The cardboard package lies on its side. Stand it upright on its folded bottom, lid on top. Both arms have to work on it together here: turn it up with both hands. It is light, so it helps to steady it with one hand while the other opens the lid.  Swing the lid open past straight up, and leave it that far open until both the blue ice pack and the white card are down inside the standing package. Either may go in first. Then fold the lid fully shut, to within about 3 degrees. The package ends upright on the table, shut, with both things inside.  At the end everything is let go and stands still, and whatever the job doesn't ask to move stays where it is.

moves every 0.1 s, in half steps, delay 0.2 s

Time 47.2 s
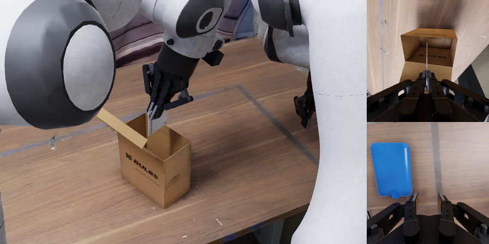C539 R583686478500600500406500466038e547554390 L483645435462592494569524432003e458552335

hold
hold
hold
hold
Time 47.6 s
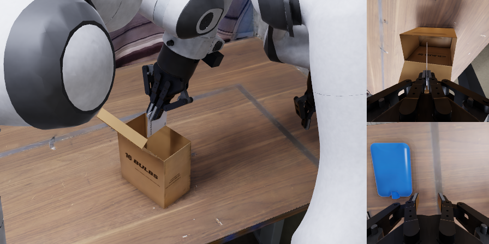C539 R583686478500600500406500466038e548554390 L483645434462592494569524432003e458552334

hold
R521502521
R542504542
R544504546
R555508560
R556516563
R553522566496496498500
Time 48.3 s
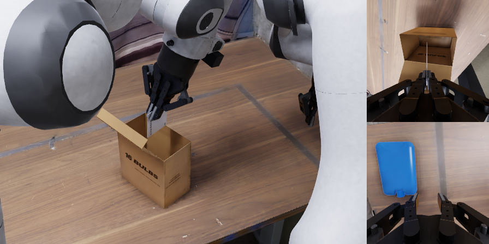C539 R587685481499600502405500467038e550554392 L483645434462592494569524432003e458552334

R538526554495494497500
R534528550495494497500
R527526544496494498500
R526524542496494498500
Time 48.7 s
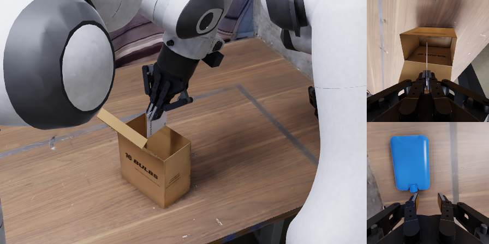C539 R594684487499600501405500468038e552558396 L483645434462592494569524432003e458552334

R526522539496494498500
R524520534496494498500
R522518533498494499500
R520518532498494499500
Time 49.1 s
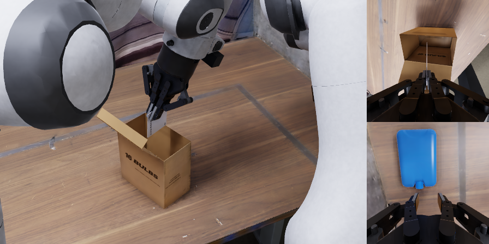C539 R597685490500600501405500468038e553561399 L483645434462592494569524432003e458552334

R518520531497494501500
R516520528496494500500
R513520524496494500500
R510520520496494498500
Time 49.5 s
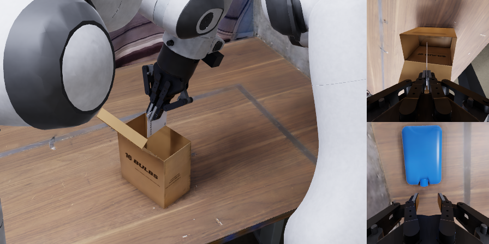C539 R599685493499600501405500468038e554562401 L483645434462592494569524432003e458552334

R507518517496494498500
R504518515496494498500
R505518513
R505516513
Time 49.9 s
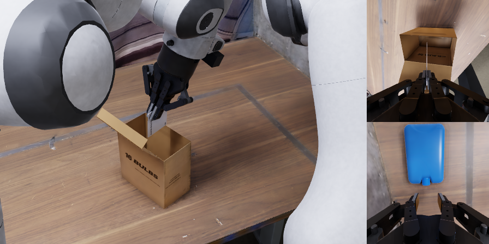C539 R600686494500600501405500468038e554564402 L483645434462592494569524432003e458552334

R505516513
R506512510
R506508505
R506500501
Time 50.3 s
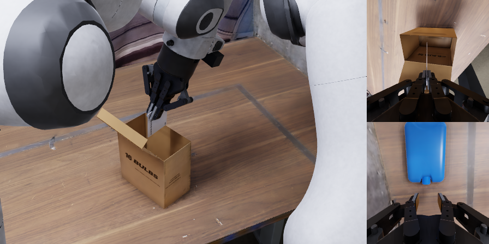C539 R600688495500600500406500465038e554565403 L483645434462592494569524432003e458552334

R504494497
R502492496
R497492496
R495494496
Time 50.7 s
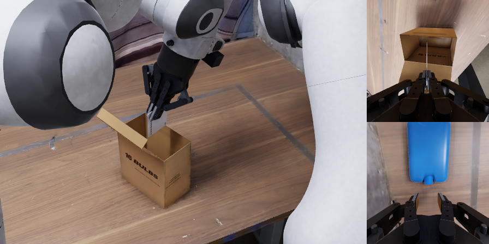C539 R601689496501600499406500465038e553567405 L483645434462592494569524432003e458552334

R493496497
R493496497
R493496497
R493496497
R495496496
R495496496
R498498495
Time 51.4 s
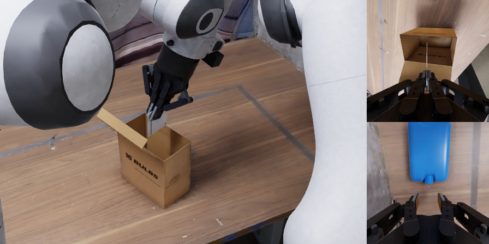C539 R601688496500600499406500465038e553567405 L483645434462592494569524432003e458552334

R499500493
R499502493
R500502496
hold
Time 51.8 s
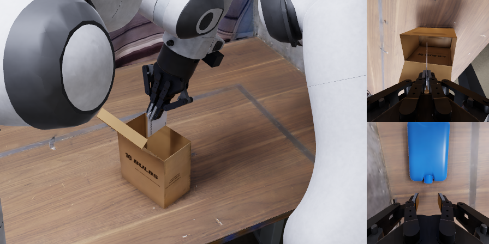C539 R601688496500600499406500465038e553566404 L483645434462592494569524432003e458552334

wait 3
R503520499 L495526506
R506540496 L490552511
R507554495 L484580515
R508564497 L482600518
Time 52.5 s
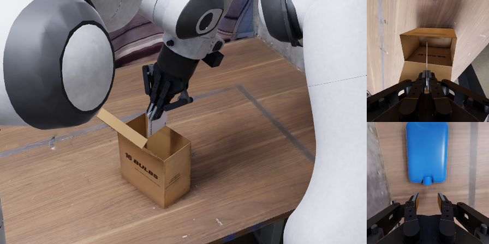C539 R600689495500600499406499466038e553566404 L483646435462592494569524432003e458552335

R511558501 L485586517
R513552504 L483588521
R514544507 L484582523503496504497
R514534509 L485568522505496504497
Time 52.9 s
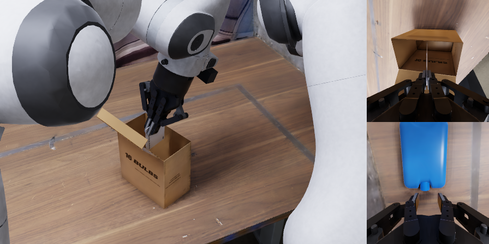C539 R600695492500600499406499466038e553568405 L481659436464593493569521431003e457555339

R512526508 L486564520504496506497
R513522506 L487558518504498506497
R511518505 L489552517504498506497
R511518505 L491548518505498504497
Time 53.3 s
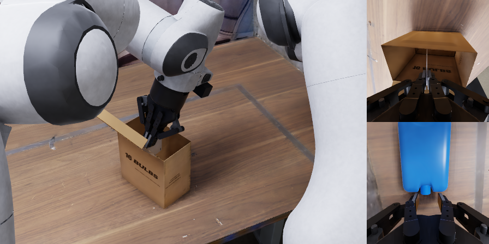C539 R601697492500600499406500466038e553569406 L479667437464593492570521431003e457558342

R511516505 L492538516504498506497
R509516504 L493532514504498506497
R509516504 L495528515505498507497
R510516503 L497526516506498505497
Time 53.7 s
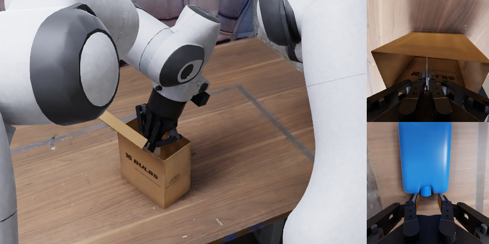C539 R601697492500600499406500466038e553569406 L478673438464593492570521431003e457561345

R511514501 L497528516506498505497
R509514500 L495528515504498506497
R510514498 L494528513504498506497
R509514500 L496522513504498506497
